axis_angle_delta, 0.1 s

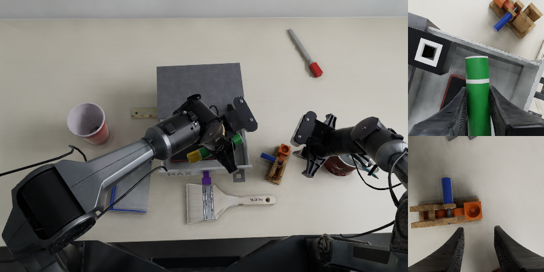R 259 -275 77, 24 31 -92, 87 -48 6, 35. L 252 -72 134, 14 -28 -95, -92 -40 -2, 24. Camera -3 -2 848, 36 -3 -93, -3 -100 2

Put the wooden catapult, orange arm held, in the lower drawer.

right position: -0.6 0.3 -0.3; rotation: 0.31 0.57 0.76 3.3; gripper: 3.5
left position: 0.1 0.2 -2.6; rotation: 0.95 0.22 0.23 0.6; gripper: 1.2
